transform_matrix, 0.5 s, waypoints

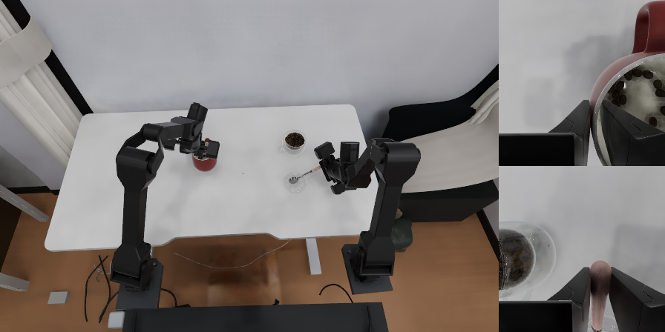R 400 -278 69, 64 20 -74, -62 -43 -66, 9. L 458 199 102, 32 11 -94, -17 -97 -17, 5. Camera -170 22 1032, 51 -3 -86, -4 -100 1
right matrix: 0.449 -0.622 0.642 0.400 -0.881 -0.428 0.201 -0.278 0.149 -0.656 -0.740 0.069; gripper: 0.009
left matrix: 0.931 -0.171 0.322 0.458 -0.215 -0.971 0.108 0.199 0.294 -0.169 -0.941 0.102; gripper: 0.005

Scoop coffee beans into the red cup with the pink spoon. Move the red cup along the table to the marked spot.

right gripper: 0.000
left matrix: 0.886 -0.322 0.334 0.458 -0.359 -0.932 0.053 0.110 0.294 -0.167 -0.941 0.091; gripper: 0.000
